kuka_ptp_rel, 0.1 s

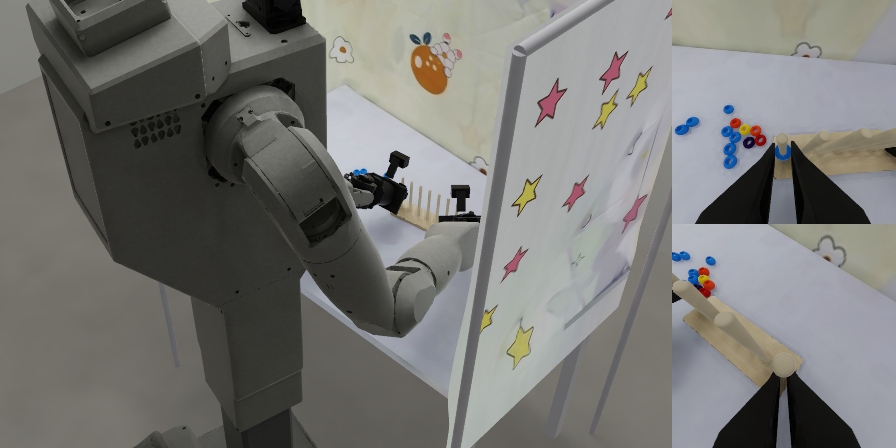R joints -22 -4 39 53 2 -16 29, 617 111 29, 38 64 -67, 86 -52 -1, 7. L joints -7 11 -13 -85 28 17 -31, 556 255 58, 76 26 -59, 32 -95 0, 18. Torso joints -135. Base. Camera -471 -1095 1563, 38 62 -69, 85 -53 0

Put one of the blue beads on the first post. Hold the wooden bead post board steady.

R: GRIP(2.9)
L: PTP_REL {A1 0.13, A2 -0.04, A3 -0.06, A4 0.61, A5 -0.07, A6 -0.51, A7 0.20}
L: GRIP(16.2)
